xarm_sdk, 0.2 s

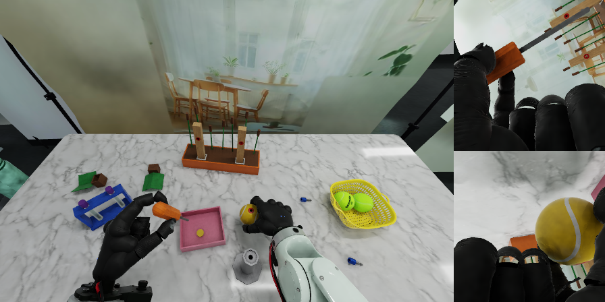R 407 -88 50, 23 66 -71, -94 33 0, 60, tips -15 -102 204, -9 -179 195, -10 -130 105, 7 -131 92, 23 -123 99. L 319 94 284, 40 -89 21, 91 41 3, 18, tips -18 129 205, -27 162 189, -21 130 100, -12 126 85, 11 123 92. Camera 170 -11 611, 68 0 -74, 0 -100 0
right.set_servo_cartesian([407.1, -88.0, 50.2, -180.0, 44.8, -109.3])
right.set_gripper_position(549)
right.move_thumb(-14.8, -102.3, 204.2)
right.move_index(-8.7, -179.0, 194.8)
right.move_middle(-9.5, -130.2, 105.4)
right.move_ring(6.8, -130.9, 92.2)
right.move_little(23.3, -123.1, 99.0)
left.set_servo_cartesian([319.1, 94.4, 283.8, 7.5, 77.7, -58.3])
left.set_gripper_position(167)
left.move_thumb(-17.9, 128.8, 204.8)
left.move_index(-27.4, 162.2, 188.9)
left.move_middle(-20.7, 129.6, 100.0)
left.move_ring(-11.7, 125.7, 85.5)
left.move_little(10.8, 122.7, 92.0)

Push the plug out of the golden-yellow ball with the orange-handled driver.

right.set_servo_cartesian([410.1, -95.5, 38.1, -181.5, 44.8, -112.0])
right.set_gripper_position(153)
right.move_thumb(-14.9, -102.4, 204.2)
right.move_index(-8.8, -179.2, 194.9)
left.set_servo_cartesian([319.1, 94.4, 283.9, 7.4, 77.7, -58.4])
left.set_gripper_position(0)
left.move_thumb(-18.1, 128.9, 204.7)
left.move_index(-27.8, 162.8, 189.2)
left.move_little(10.8, 122.7, 91.9)
